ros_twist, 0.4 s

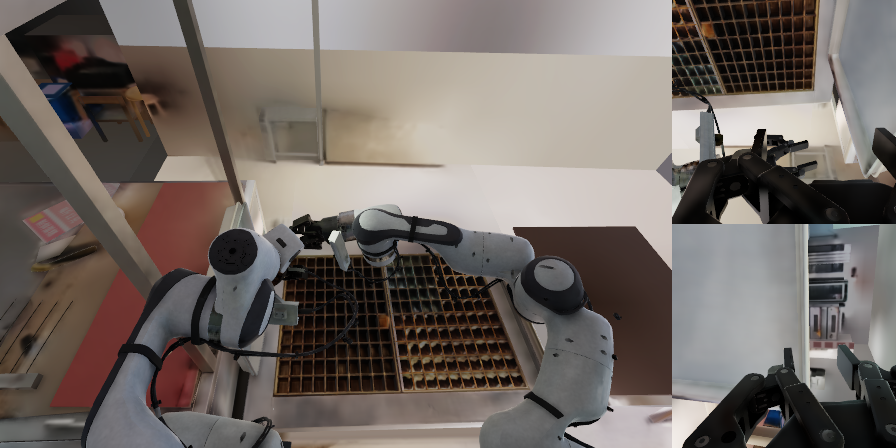R 553 253 290, -6 97 -25, -1 25 97, 42. L 350 237 390, 47 0 -88, -1 100 0, 88. Camera -98 80 1067, 68 3 -74, 4 -100 0

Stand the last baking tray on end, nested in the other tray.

right_twist: {linear: {x: -0.001, y: -0.015, z: 0.004}, angular: {x: 0.00, y: 0.00, z: 0.00}}
right_gripper: {position: 0.042}
left_twist: {linear: {x: 0.000, y: 0.000, z: 0.000}, angular: {x: 0.00, y: 0.00, z: 0.00}}
left_gripper: {position: 0.088}
